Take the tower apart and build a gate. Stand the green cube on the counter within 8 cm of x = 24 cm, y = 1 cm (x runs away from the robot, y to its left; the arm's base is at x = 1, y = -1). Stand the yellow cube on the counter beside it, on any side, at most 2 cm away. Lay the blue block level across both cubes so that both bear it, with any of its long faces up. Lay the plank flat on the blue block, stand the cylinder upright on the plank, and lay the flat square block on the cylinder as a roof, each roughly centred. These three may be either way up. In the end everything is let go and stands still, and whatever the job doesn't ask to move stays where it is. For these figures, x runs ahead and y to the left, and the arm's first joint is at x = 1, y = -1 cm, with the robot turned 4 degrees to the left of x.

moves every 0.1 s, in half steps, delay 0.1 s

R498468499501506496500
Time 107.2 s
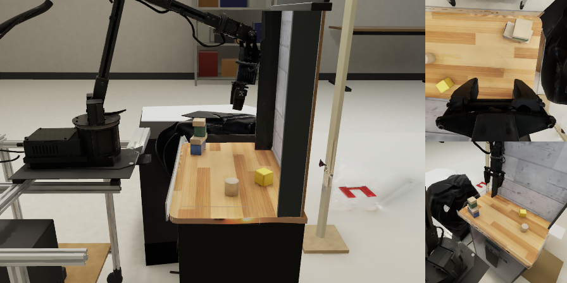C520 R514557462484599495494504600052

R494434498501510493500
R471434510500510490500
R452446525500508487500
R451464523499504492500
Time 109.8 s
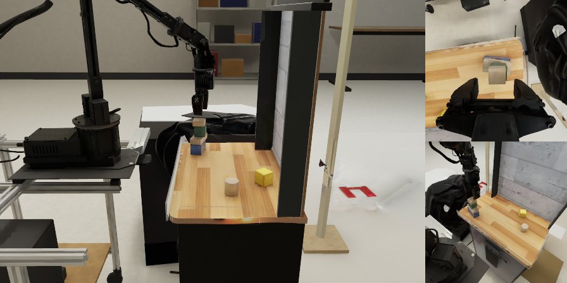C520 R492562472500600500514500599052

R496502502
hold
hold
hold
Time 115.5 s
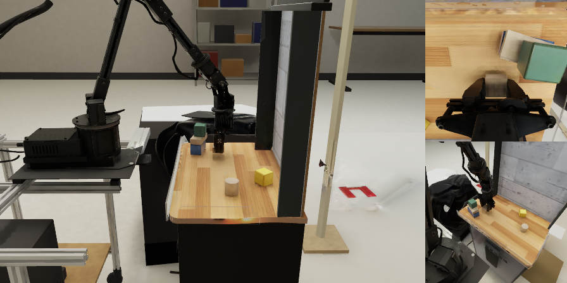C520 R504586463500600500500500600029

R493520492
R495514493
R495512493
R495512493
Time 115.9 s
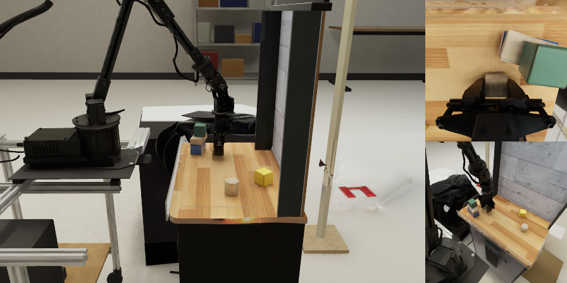C520 R504588463499600500500500600029

R495510493
R495510493
R497508495
R498504496
hold
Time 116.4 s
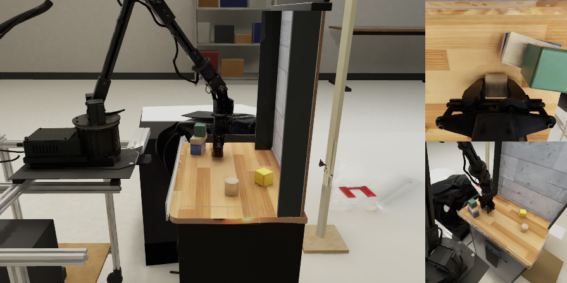C520 R503589463499600500500500600030

hold
hold
hold
R500500500500498500517
R500500500500498500517
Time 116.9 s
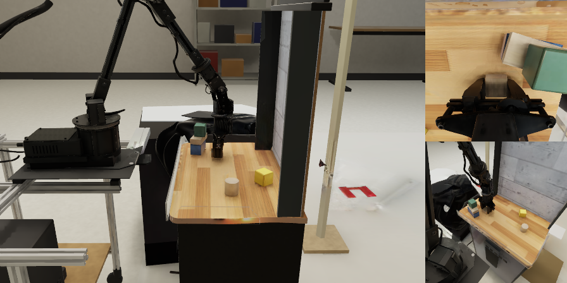C520 R503589463499600500500500600031

R500500500500500500513
hold
hold
hold
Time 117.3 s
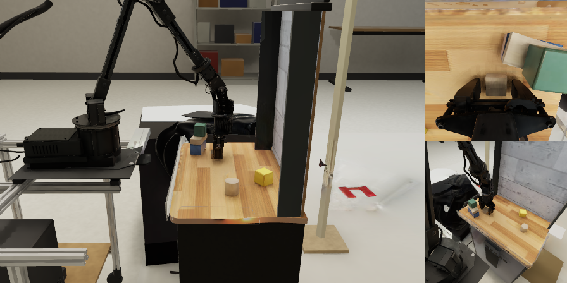C520 R503589463499600500500500600045

hold
R505468504501500498500
R510436503502500497500
R505410509501506496500
R500396516501514496500
R489396527502516494500
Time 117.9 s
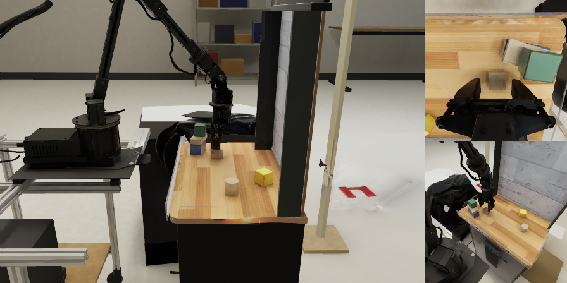C520 R502580462496600499502501600045

R479400532503512493500
R466436542502506494500
R465470544502504494500
R466492537
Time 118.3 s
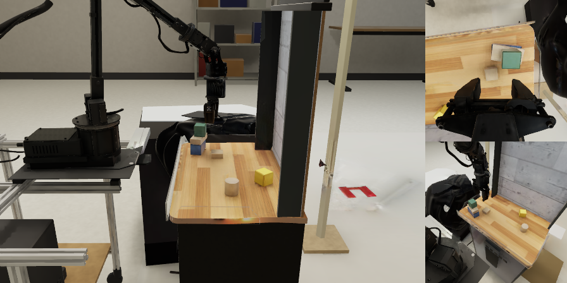C520 R499566466499600500513500599045

R469494529500500500500
R475494521
R483500517
R487506513
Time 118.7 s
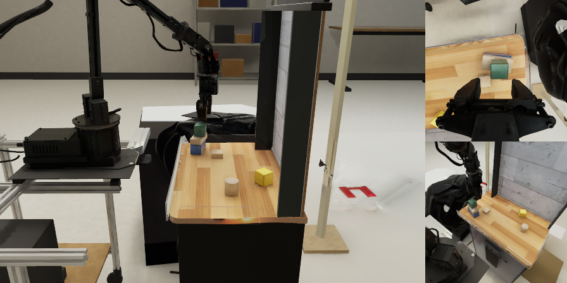C520 R494566471499600500514500599045

R488510508500502500500
R493510509
R493510509500500503500
R491510511
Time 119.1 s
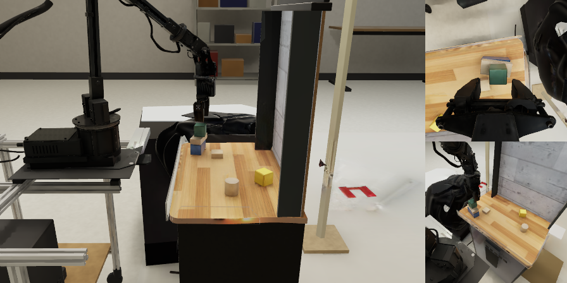C520 R493567472499600501515500599045

R494508508
R495504506
R495500506
R495500506
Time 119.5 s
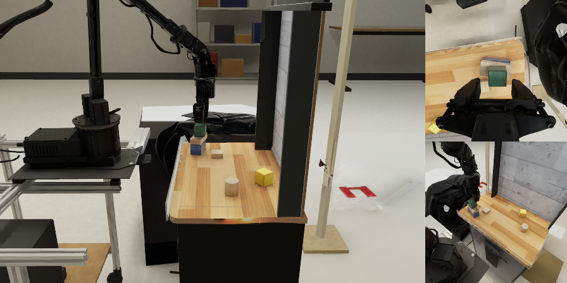C520 R492568472499600500515500599045

R497500507
R498500506
hold
hold
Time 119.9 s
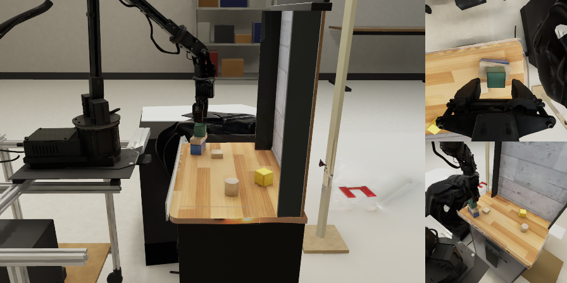C520 R492568473499600500515500599045

hold
hold
R501518498
R502534501
R498542499
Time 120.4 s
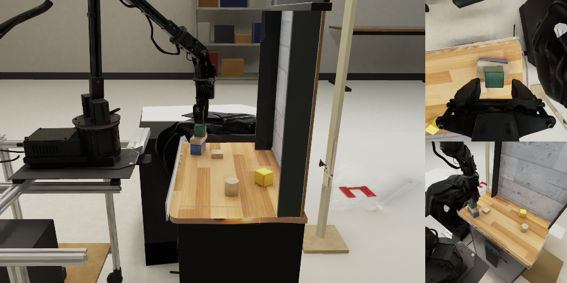C520 R492570474500600501515499599045

R495540496
R495528496
R497520498
R500508500500502500473
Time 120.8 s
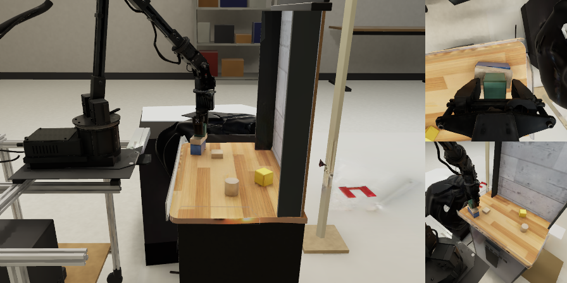C520 R492577474499600501515499599045

R498504499500502500473
R498500499500500500484
R500500497500500500489
R498500499500500500489
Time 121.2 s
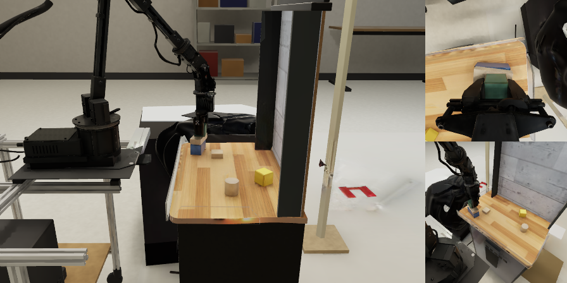C520 R492577474499600501516499599030

R498500499500500500489
R504484501
R507470503500500497490
R505458504
R503448502
R505460504
R507478503
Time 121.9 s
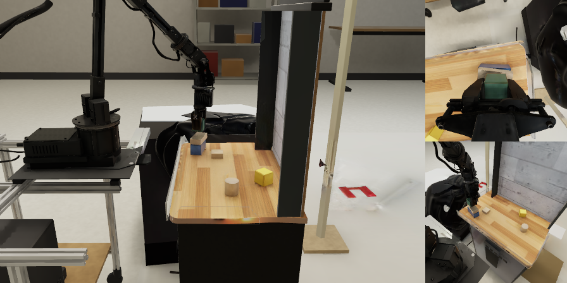C520 R491573473497600500516501599030

R503490502
R503490500
R504490501
R504490501
R504494501
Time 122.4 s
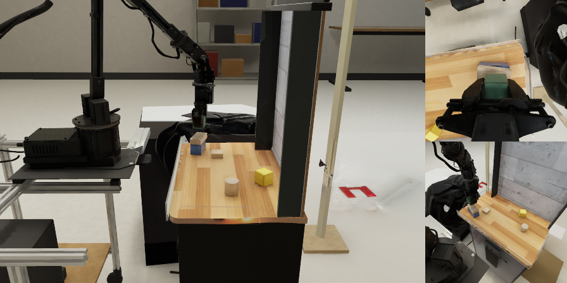C520 R491572474498600500516500599030

R502496501
hold
hold
hold
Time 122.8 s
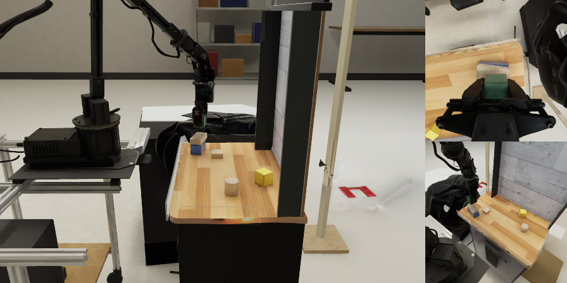C520 R492571474498600501516500599030

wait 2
R507502469502498501490
R515506440500494500490
R514504444
R515514440500502503490
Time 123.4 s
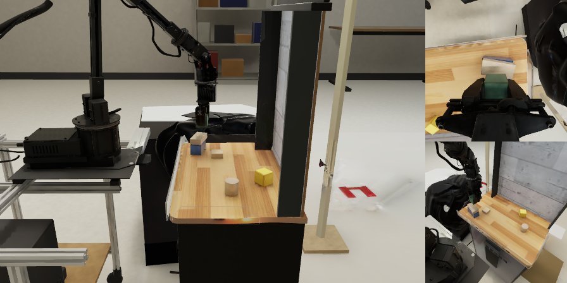C520 R494570470499600501513499599030

R517522431500496503490
R518528420500498503490
R512522443
R512524446500502503490
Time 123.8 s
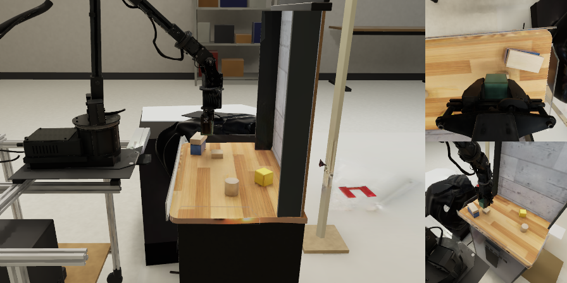C520 R497572458499600501508499600030

R514534437500496503490
R514538424500498503490
R517540427500500503490
R517536437500500500490
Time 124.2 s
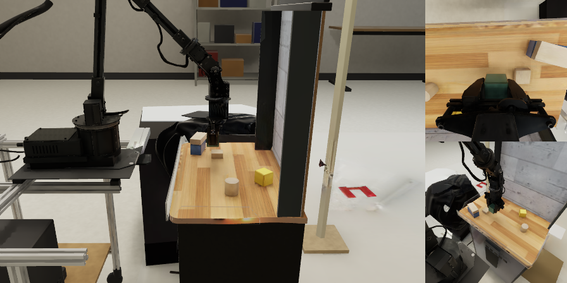C520 R500575449500600501504499600030

R517534450
R514528460500500500490
R509528469
R506528477501500498490
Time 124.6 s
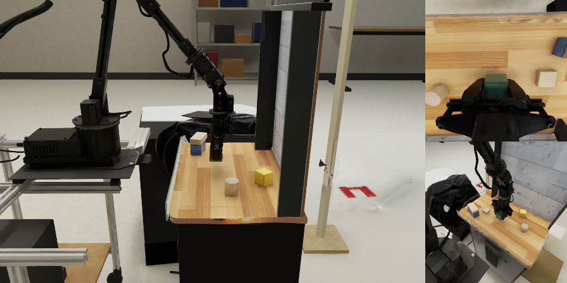C520 R502581440498600500502500600030

R504526483
R501524486502498501490
R502522488
R503518490
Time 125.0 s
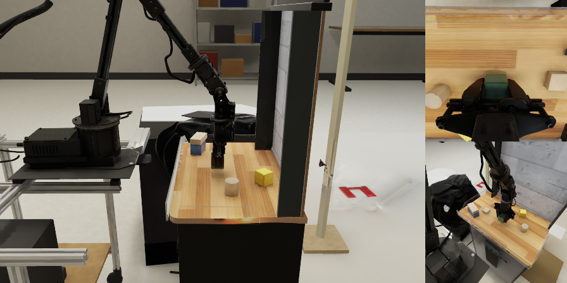C520 R503585437498600500499500600030

R503518493
R502520494
R501518496
R501512496
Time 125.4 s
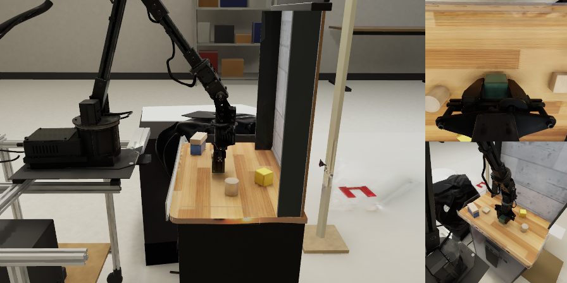C520 R503587437498600500499500600030

R501510496
R502508494
R502508494
R501504496
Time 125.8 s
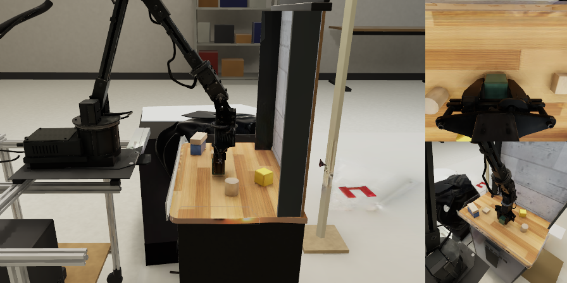C520 R503588436498600501500499600030

hold
hold
hold
R500502500500500500516
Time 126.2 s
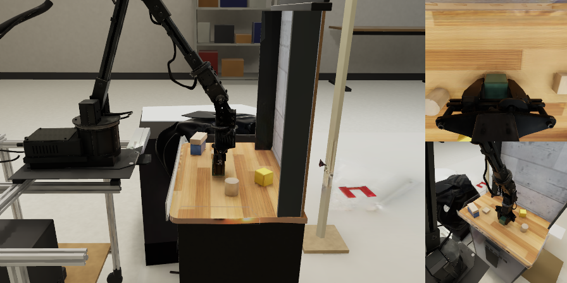C520 R503588436498600501500499600030

R500500500498500499516
R500500500498500499512
hold
hold
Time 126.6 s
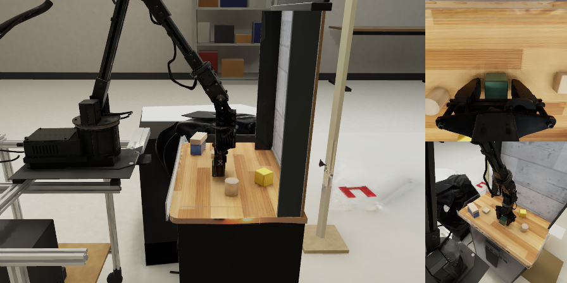C520 R504588436499600501500499600045

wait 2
R499466502
R498434499500498500500
R516442490500482503500
R542460480500470500500
R551480472499466502500
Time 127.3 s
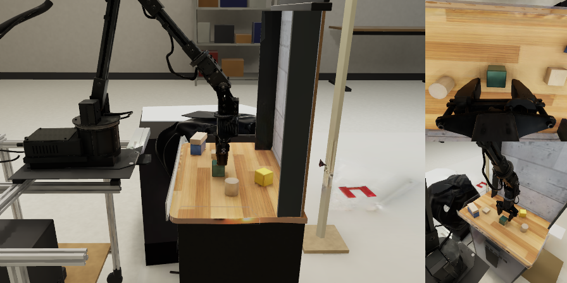C520 R505581436498600501495499600045

R550488466499464502500
R547496466499464504500
R543498468499470504500
R527500478499482504500
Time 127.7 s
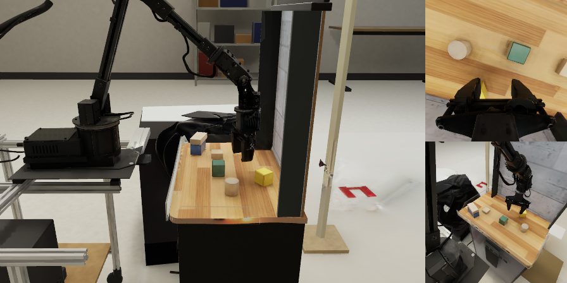C520 R518577430501600501466500594045

R521502481499484504500
R521502483499480504500
R521502483499482504500
R515502484499486504500
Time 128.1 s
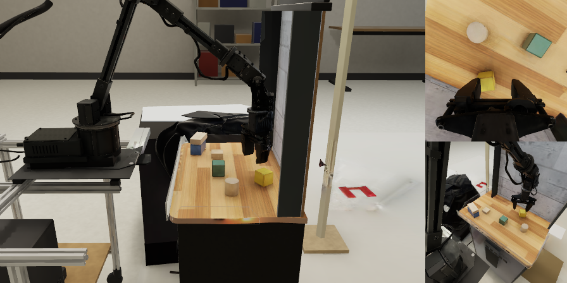C520 R523577427501600500454500589045

R509502489499492504500
R505506491499494504500
R503510493499492504500
R505512491499490504500
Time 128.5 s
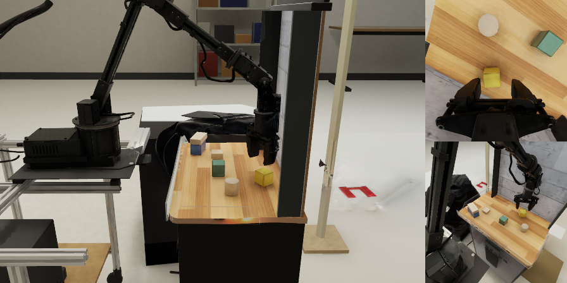C520 R526577426500600500448500586045

R505512491500490503500
R505510491500492503500
R501506493
R498502496
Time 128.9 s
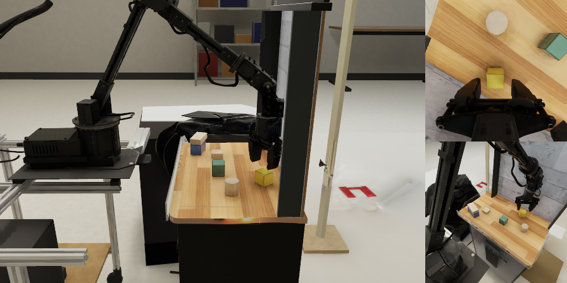C520 R528579425500600500443500582045

hold
hold
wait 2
R494522501
R489546501
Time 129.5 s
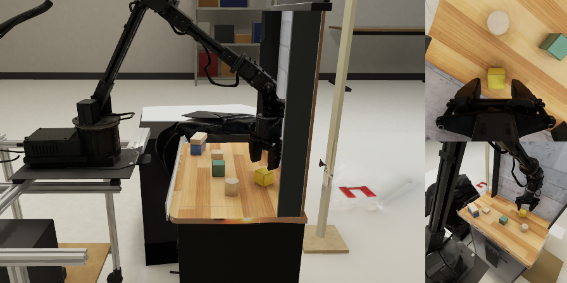C520 R528579425500600500443500582045

R489552501
R493548499
R494534501
R494524501
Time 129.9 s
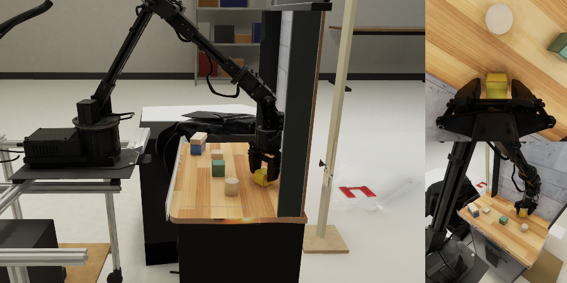C520 R528587424499600499443500582045

R496514499500500503474
R497508500502500501474
R497504500500500500484
R497504500500500500489
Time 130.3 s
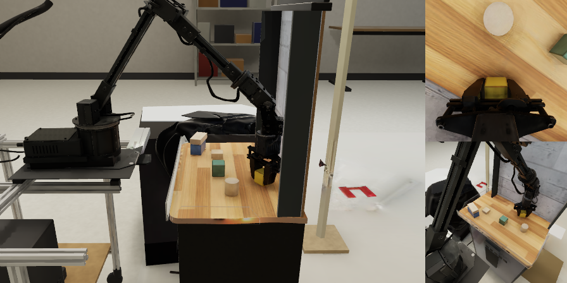C520 R527589425499600500443500582030

R498502499500500500489
R498502499500500500489
R500488500
R500472500
R507454498500500497490
R512444497
R512454497
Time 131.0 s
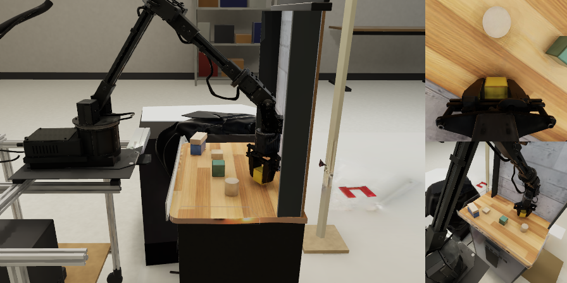C520 R527588425497600500443498582030

R508474499
R503486500
R503490500
R503490500
R503488500
R503490500
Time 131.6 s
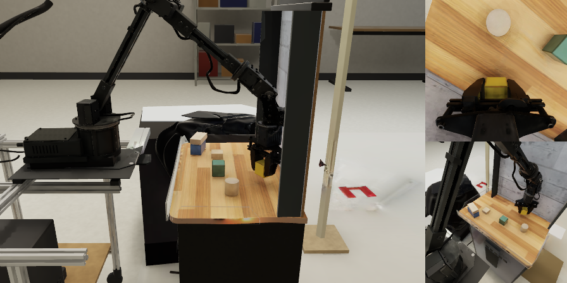C520 R527583424498600500443499582030

R503494500
hold
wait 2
R485496516500486500490
R471492533500472500490
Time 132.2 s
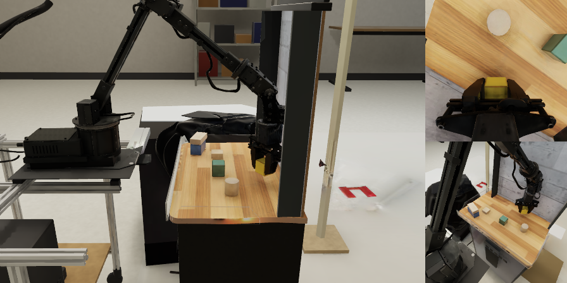C520 R528582424498600500442499581030

R465484541501466498490
R461484543500464500490
R465482547500464497490
R467484545500464497490
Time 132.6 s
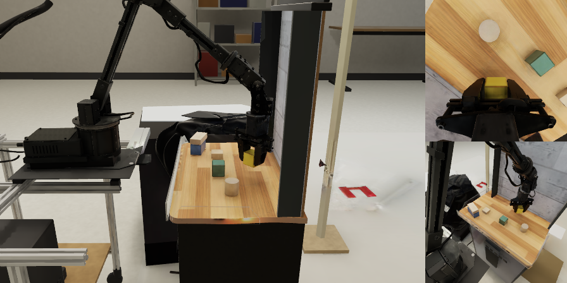C520 R521579429497600500426498568030

R464488545500462497490
R463492547500462497490
R461496546500462497490
R462500544500462497490
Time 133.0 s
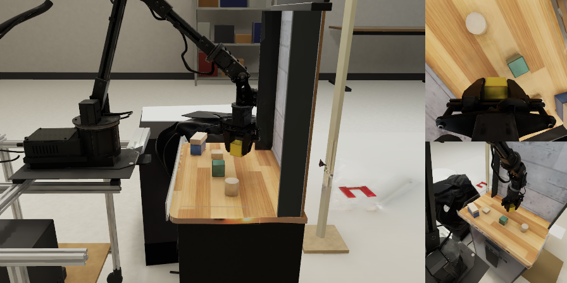C520 R513576437498600499412498548030

R463510542501464498490
R462520541501462498490
R468534533500466500490
R476538527499472502490
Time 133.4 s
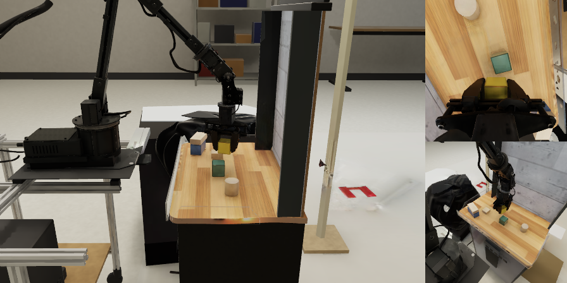C520 R507578443499600499403499524030

R482536519500478503490
R486530514500484503490
R487530510499488504490
R491528508500488503490
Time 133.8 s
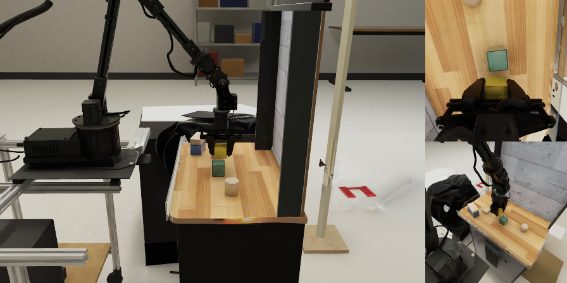C520 R505582445500600499401500512030

R492528507500486503490
R491528505500488503490
R491526508502490501490
R489526507
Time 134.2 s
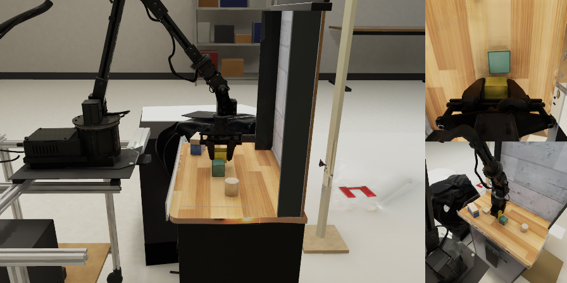C520 R505585446500600499400500504030

R492524507
R492518507
R492514507
R495510506
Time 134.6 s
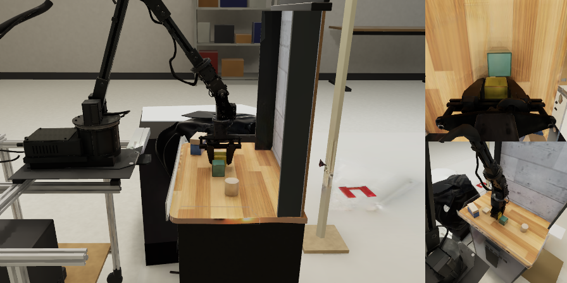C520 R505587446500600498400500502030

R492510507
R492510507
R492510507
R493508505
R498506503
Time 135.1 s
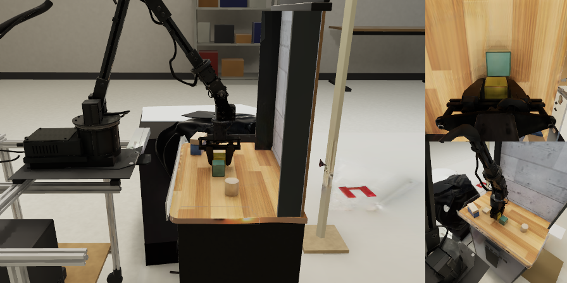C520 R504588446500600498400500501030

hold
hold
hold
hold
R500500500500502500516
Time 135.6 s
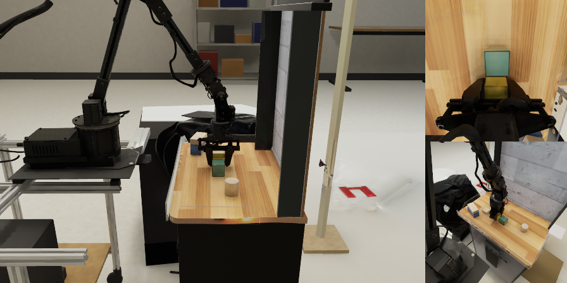C520 R504589446500600499400500501030

R500500500500502500516
R500500500500500500512
hold
hold
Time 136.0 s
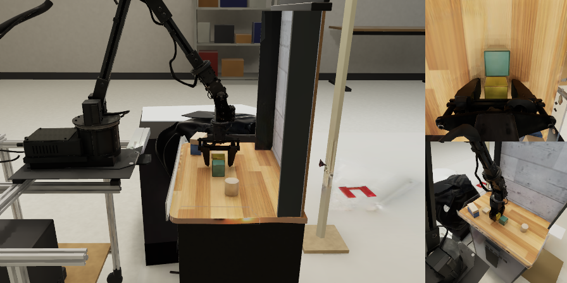C520 R504589446500600499400500501044

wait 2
R506466499500500497500
R510432503
R490426528498508499500
R472432554500514497500
R467452571500510497500
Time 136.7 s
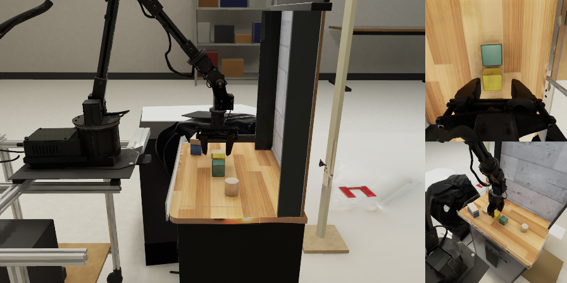C520 R503582448498600499400498505044

R470466573498506499500
R468480562499504502500
R474484558500504500500
R479486552498504499500
